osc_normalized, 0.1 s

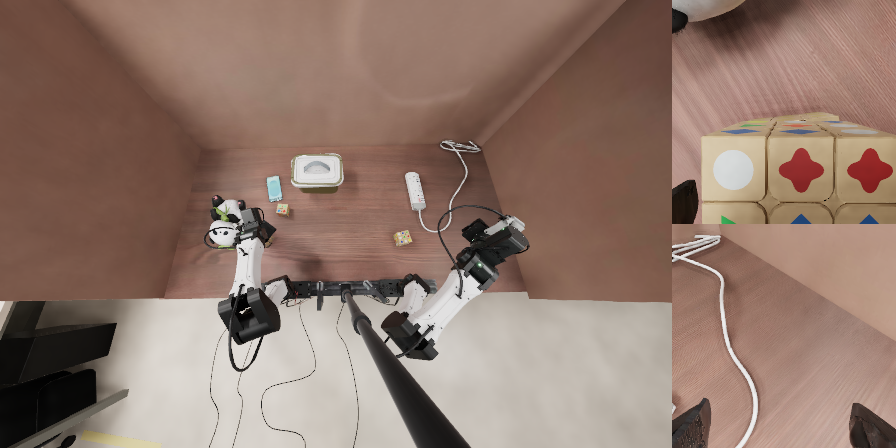R 196 -465 284, 57 -64 -51, -75 -67 1, 60. L 223 370 85, 20 33 -92, 82 -57 -2, 84. Camera 26 45 891, 30 -1 -95, -1 -100 0

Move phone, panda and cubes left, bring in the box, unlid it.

[0.000, 0.000, 0.000, 0.000, 0.000, 0.000, -0.24, 0.005, -0.039, 0.110, 0.001, -0.016, -0.059, -0.75]
